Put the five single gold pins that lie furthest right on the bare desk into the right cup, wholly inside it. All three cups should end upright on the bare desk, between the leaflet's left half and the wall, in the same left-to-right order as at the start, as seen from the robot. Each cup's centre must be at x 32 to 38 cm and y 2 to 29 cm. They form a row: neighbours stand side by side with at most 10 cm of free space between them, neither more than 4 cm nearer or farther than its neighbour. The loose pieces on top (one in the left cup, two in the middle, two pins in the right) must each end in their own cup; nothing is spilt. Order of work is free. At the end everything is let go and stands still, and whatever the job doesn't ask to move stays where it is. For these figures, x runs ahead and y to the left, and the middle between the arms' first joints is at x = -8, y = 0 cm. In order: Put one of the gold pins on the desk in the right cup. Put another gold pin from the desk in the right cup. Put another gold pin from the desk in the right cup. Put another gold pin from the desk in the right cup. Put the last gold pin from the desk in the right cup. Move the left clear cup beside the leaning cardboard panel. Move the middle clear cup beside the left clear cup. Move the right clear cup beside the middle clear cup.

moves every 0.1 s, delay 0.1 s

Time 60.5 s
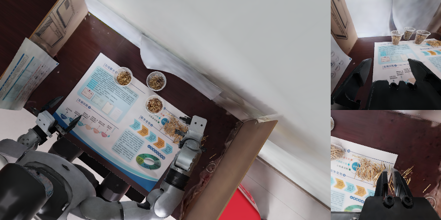C586 R519794256507593537594507467009e495737206 L422778276568530567570502428082e364747212

R501512500
R501507499
R499506498
R499505498499500500495
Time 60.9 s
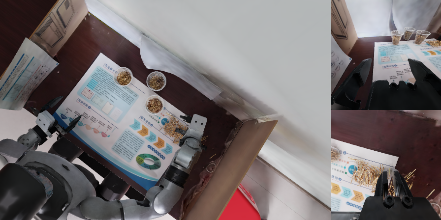C586 R520796256507592537594506466009e494738207 L422778276568530567570502428082e364747212

R498504499499500500495
R499504499
R498503499
R499503498
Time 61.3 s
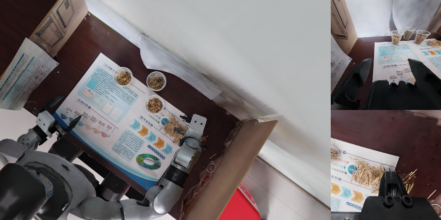C586 R520796257507592538594506467001e494738207 L422778276568530567570502428082e364747212

R499502498
R499498500
R499493501
R504483497
R509473494
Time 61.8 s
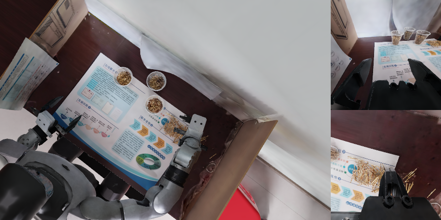C586 R520795256508593535594505466000e495737207 L422778276568530567570502428082e364747212

R508478496
R501488501
R498495504
R499496504
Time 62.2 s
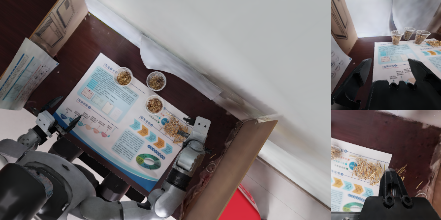C586 R522790254508593535594505466000e496735206 L422778276568530567570502428082e364747212

R499496503
R500496504
R500496503
R501497501
